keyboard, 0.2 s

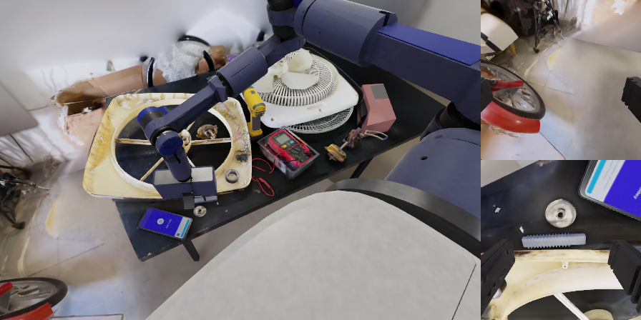R -143 619 323, -1 99 10, -100 0 -9, 58. L -733 686 91, -55 56 62, 73 -3 68, 82. Base. Head -43 53. Camera 739, 0 80 60, 100 0 0

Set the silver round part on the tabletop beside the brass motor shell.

R> f12 w3 x1
